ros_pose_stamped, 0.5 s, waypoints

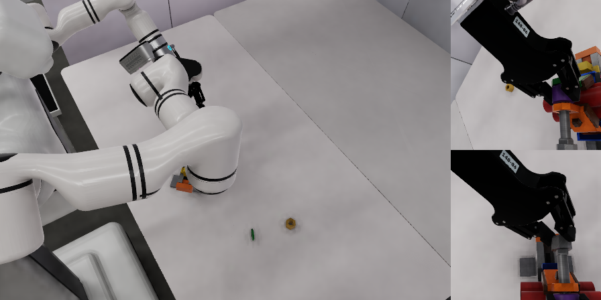R 343 14 162, 28 28 -92, 71 -71 0, 26. L 394 71 163, 20 -72 -66, -50 50 -70, 22. Camera 115 -540 935, 29 50 -82, 86 -51 0
right_pose: {position: {x: 0.3431, y: 0.0144, z: 0.1620}, orientation: {x: -0.906, y: -0.374, z: -0.184, w: 0.076}}
right_gripper: {position: 0.0259}
left_pose: {position: {x: 0.3941, y: 0.0711, z: 0.1628}, orientation: {x: 0.282, y: -0.867, z: 0.410, w: 0.017}}
left_gripper: {position: 0.0217}

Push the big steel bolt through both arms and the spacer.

right_pose: {position: {x: 0.3434, y: 0.0144, z: 0.1621}, orientation: {x: -0.906, y: -0.374, z: -0.184, w: 0.076}}
right_gripper: {position: 0.0131}
left_pose: {position: {x: 0.3912, y: 0.0677, z: 0.1628}, orientation: {x: 0.281, y: -0.867, z: 0.411, w: 0.020}}
left_gripper: {position: 0.0089}
